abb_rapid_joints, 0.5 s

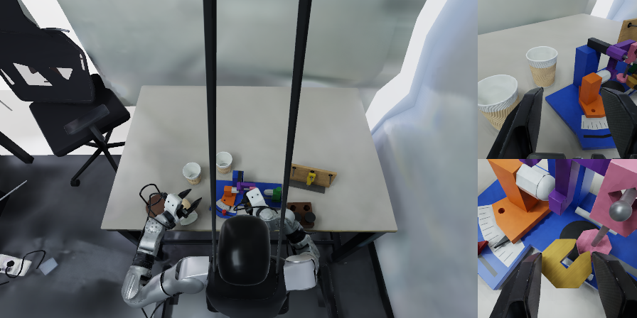R joints -32 -20 22 -28 71 74 -49, 285 -12 63, 66 40 -64, 53 -85 2, 36. L joints 19 63 16 -21 -59 4 -34, 271 186 155, 76 -62 -17, -63 -78 1, 47. Camera -117 3 1061, 51 3 -86, 3 -100 -2
T_ROB_R: MoveAbsJ [-31.9,-20.1,22.2,-28.4,71.1,73.9,-48.6], vmax, fine, tool0;
T_ROB_R: g_MoveTo 36.0;
T_ROB_L: MoveAbsJ [19.0,63.1,16.1,-20.6,-58.6,4.0,-34.0], vmax, fine, tool0;
T_ROB_L: g_MoveTo 46.6;

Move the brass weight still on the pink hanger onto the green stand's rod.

T_ROB_R: MoveAbsJ [-10.0,-31.3,13.8,-44.6,66.4,59.7,-36.9], vmax, fine, tool0;
T_ROB_R: g_MoveTo 23.4;
T_ROB_L: g_MoveTo 47.4;
